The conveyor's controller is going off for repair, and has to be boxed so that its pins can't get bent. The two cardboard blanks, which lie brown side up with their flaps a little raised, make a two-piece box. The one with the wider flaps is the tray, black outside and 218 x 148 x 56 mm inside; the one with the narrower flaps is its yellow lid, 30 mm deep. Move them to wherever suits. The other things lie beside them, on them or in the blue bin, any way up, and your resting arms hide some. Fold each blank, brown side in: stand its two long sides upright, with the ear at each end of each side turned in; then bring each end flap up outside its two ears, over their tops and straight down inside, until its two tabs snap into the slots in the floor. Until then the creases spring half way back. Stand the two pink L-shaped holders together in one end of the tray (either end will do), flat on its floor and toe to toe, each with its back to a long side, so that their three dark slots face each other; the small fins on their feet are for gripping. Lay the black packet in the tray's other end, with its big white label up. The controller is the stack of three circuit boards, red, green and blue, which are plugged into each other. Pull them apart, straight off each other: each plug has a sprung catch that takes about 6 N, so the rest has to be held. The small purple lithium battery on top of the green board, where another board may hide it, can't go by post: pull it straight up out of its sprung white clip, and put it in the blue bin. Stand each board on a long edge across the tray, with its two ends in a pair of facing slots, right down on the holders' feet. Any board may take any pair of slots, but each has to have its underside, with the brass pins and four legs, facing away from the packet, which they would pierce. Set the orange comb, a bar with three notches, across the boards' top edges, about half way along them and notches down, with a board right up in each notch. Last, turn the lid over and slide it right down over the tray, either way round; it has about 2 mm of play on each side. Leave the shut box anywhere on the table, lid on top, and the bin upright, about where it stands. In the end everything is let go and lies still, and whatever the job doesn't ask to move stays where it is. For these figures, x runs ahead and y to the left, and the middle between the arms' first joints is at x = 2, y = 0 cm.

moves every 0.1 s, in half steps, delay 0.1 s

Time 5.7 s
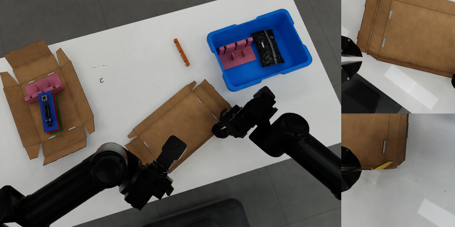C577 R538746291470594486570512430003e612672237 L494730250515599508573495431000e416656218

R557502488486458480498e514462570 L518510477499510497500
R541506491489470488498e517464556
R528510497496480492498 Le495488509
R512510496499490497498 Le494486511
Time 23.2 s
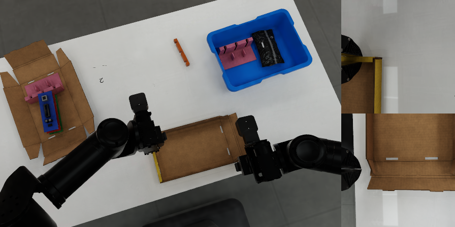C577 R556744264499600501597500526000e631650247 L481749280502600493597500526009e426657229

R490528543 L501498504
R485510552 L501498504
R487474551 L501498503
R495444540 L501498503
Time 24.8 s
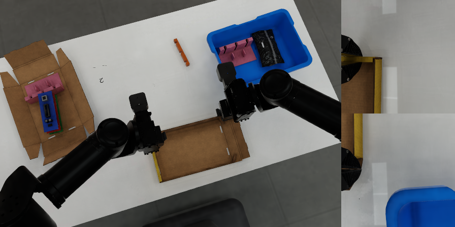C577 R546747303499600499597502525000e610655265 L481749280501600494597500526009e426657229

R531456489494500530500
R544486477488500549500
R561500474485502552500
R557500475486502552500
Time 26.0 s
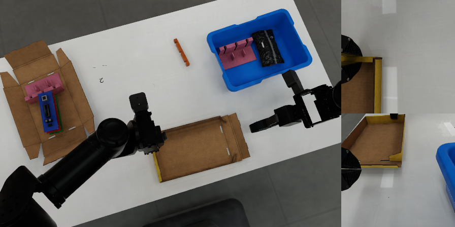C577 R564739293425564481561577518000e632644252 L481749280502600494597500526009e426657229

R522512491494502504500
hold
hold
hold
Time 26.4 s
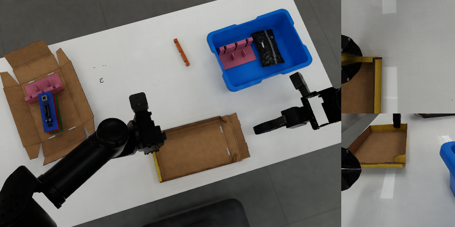C577 R566740292424562480560579515000e630646253 L481749280502600494597500526009e426657229

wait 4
R490534499497500509500
R480568495496500518500
R464554488495502515514
R457522490497502509508
R460492495499500508518
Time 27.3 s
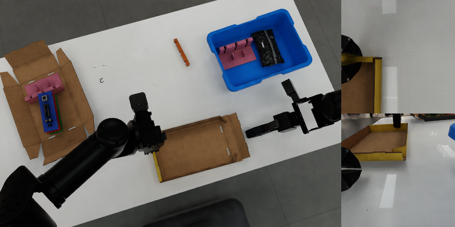C577 R561749290418554479552584513004e624653254 L481749280502600494597500526009e426657229

R467480493497500508512
R469480492499500504521
R467484491500500500516
R461488489500500500515
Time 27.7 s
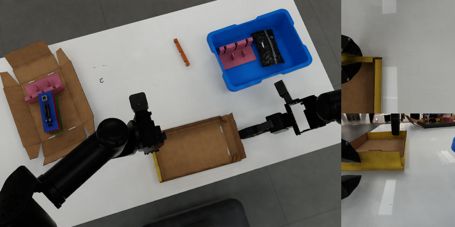C577 R554747289416550478549586512023e624654253 L481749280502600494597500526009e426657229

R460492488502500501509
R460496488503500491500
R458498488505498485500
R473498493508498471494
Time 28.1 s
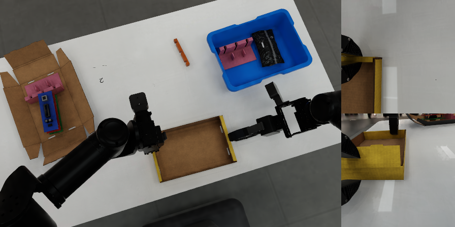C577 R546746287419555480554583513035e625654252 L481749280502600494597500526009e426657229

R487502496512500458494
R494500498513498456491e508504484
R497502497512498458494e498512487
R497504497512498458493
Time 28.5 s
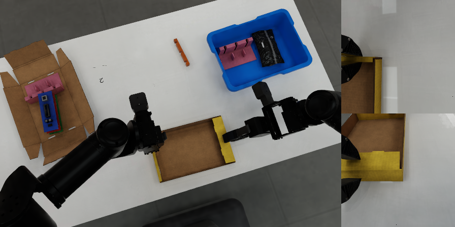C577 R544747286439578484576563519029e626654250 L481749280502600494597500526009e426657229

R499504497513498456495
R497504497513500456493
R497506497510500457494
R497506497508498465493
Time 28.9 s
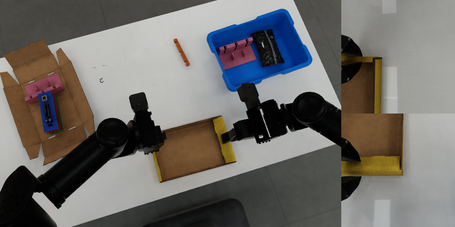C577 R544748286468595492592533523023e623658250 L481749280502600494597500526009e426657229

R499504497508498471495
R503504499507500473492
R503506499507500473494
R508506501506500477483
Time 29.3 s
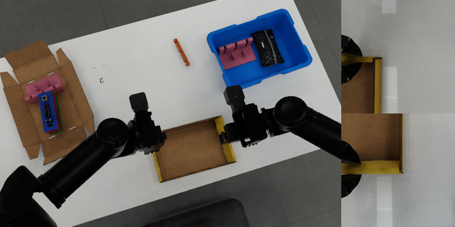C577 R544749286490599497596511524016e617662251 L481749280502600494597500526009e426657229

R511504499504498482485
R508502501503500491489
R504502499501500496492
R504502499501500498492
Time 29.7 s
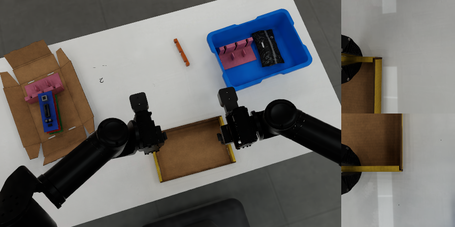C577 R545749286499600500597501525009e614664252 L481749280502600494597500526009e426657229

R506502500501500498492
R506502500
R504502499
R504502499
R504502499
R506502500
R506502500
R504502499 L500500500500500500515
R504502499 L500500500500500500515
R504502499 L500500500500500500513
R506502500 L500500500500500500505
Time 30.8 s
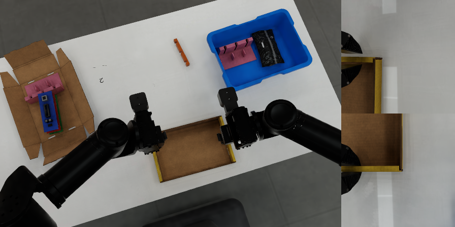C577 R545749286499600500597501525009e614664252 L481749280502600494597500526019e426657229

R506502500
R504502499
R504502499
R504502499
R506502500
R506502500
R504502499 L499460502
R504502499 L497418501
R504502499 L456414511515484486505
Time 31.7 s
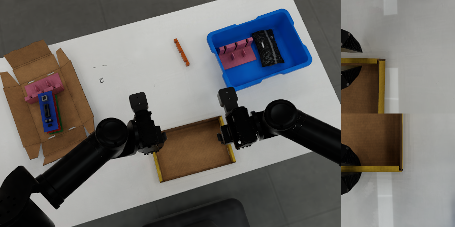C577 R545749286499600500597501525009e614664252 L481744279501600493597501526022e423655227

R506502500 L411434512527472475505
R533494509 L372462503527468477506
R558486515e540462507 L381472502527474477500
R592486529e556448504 L375482502527476482505
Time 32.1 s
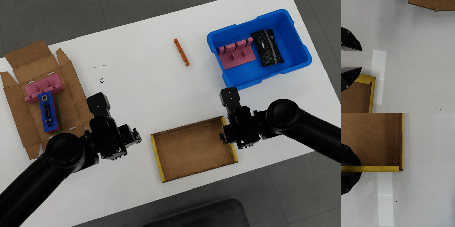C577 R551749288500600500597500525009e617660252 L460731283518597515588477542028e405646208

R605492533 L371488501526478486500
R616496537 L372492499525482489505
R619496536 L369494500524484491500
R619496536 L369498500524484491500
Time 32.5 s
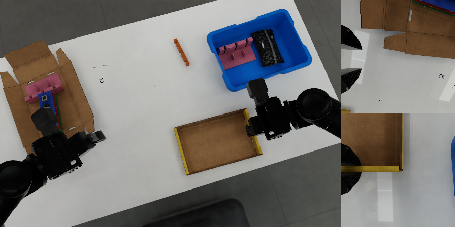C577 R570748293499600500597501526009e627651252 L437729284524591534580461547032e396638192

R619498536 L367500499523486493500
R617498535 L365504499523488495505
R619498536 L365504501522490497500
R619496536 L365506499520492498505
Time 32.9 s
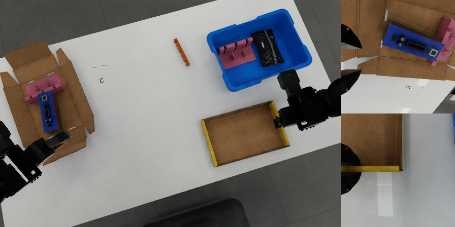C577 R593748300500600500597500526009e633642252 L411728286526581553573448544036e393631184

R616496537 L367508499520492498500
R616496537 L365512501520494498500e508526509
R617496535 L369518500520496498500e513540525
R587502525 L370524503520496498500
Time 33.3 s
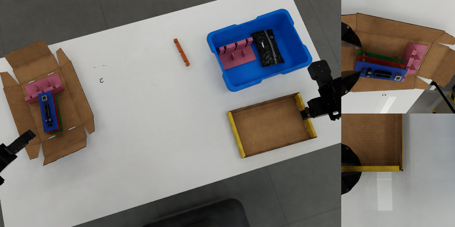C577 R619748308500600500597500526009e636637252 L382728287526569568570439536039e395635186

R554510516e493510502 L370530503519496500500
R519510506e494514500 L421518503511496499500
R504504501 L470508500
hold
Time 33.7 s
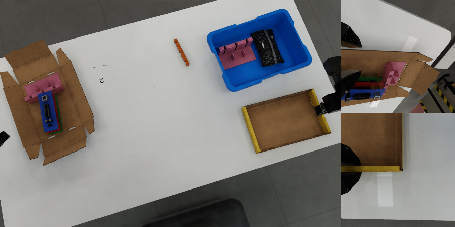C577 R626749310500600500597500525009e636637252 L365732287524563574570436532039e398642196

L506502502
L504502499
hold
hold
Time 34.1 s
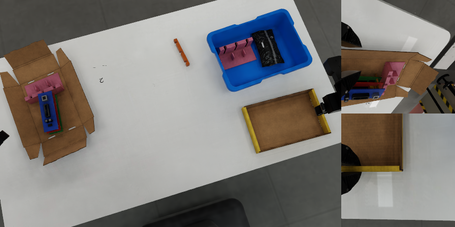C577 R626749310500600500597500525009e636637252 L365732287525563574570436532039e398642196

hold
R498500499500500500514 L513524504
R498500499500500500514 L527546509
R498500499500500500512 L539558509
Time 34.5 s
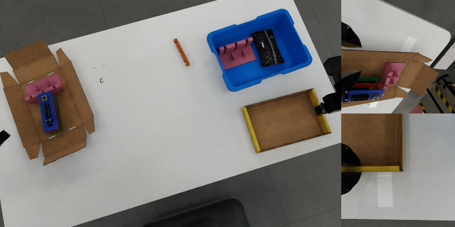C577 R626749310500600500597500525017e636637252 L368736289525563574570436532039e399644197

R499500502500500500505 L535554508
R499450502 L529542508
R500398500 L527532509
R508422509 L519520506498500499493
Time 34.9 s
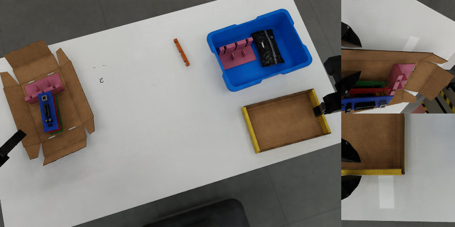C577 R625743309500600499597501524021e637635252 L373744291525563573570436532039e402649200

R503476503 L518514504498500499493
R497502495 L510506501500500500484
L506500500502500501487
L500496500502498501480
